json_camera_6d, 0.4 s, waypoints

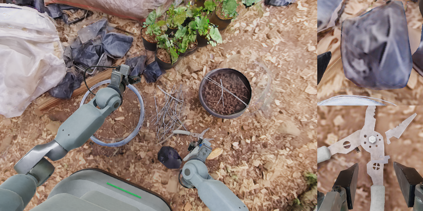R 202 199 1140, 21 -19 96, 83 55 -7, 43. L -142 -185 1149, 21 -54 81, 95 30 -5, 101. Camera 1190, 0 -12 -99
{"right": {"position": [0.202, 0.199, 1.140], "rotation": [0.509, -0.815, -0.278, 0.834, 0.546, -0.074], "gripper": 0.043}, "left": {"position": [-0.142, -0.185, 1.149], "rotation": [0.219, -0.783, -0.582, 0.952, 0.303, -0.049], "gripper": 0.101}}

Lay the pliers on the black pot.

{"right": {"position": [0.202, 0.202, 1.154], "rotation": [0.508, -0.816, -0.278, 0.835, 0.545, -0.075], "gripper": 0.044}, "left": {"position": [-0.142, -0.197, 1.161], "rotation": [0.231, -0.780, -0.582, 0.950, 0.310, -0.039], "gripper": 0.101}}
